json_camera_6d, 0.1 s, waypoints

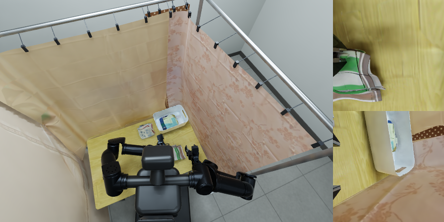R 199 298 1342, -10 -48 87, 99 -10 5, 59. L 19 361 1388, 28 40 87, 92 -37 -13, 9. Camera 1470, 0 -49 -87
{"right": {"position": [0.199, 0.298, 1.342], "rotation": [-0.063, -0.870, -0.488, 0.993, -0.102, 0.053], "gripper": 0.059}, "left": {"position": [0.019, 0.361, 1.388], "rotation": [-0.269, -0.842, 0.468, 0.922, -0.366, -0.129], "gripper": 0.009}}

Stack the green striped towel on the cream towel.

{"right": {"position": [0.199, 0.298, 1.342], "rotation": [-0.063, -0.870, -0.489, 0.994, -0.101, 0.052], "gripper": 0.060}, "left": {"position": [0.021, 0.337, 1.354], "rotation": [-0.306, -0.836, 0.455, 0.896, -0.415, -0.159], "gripper": 0.000}}
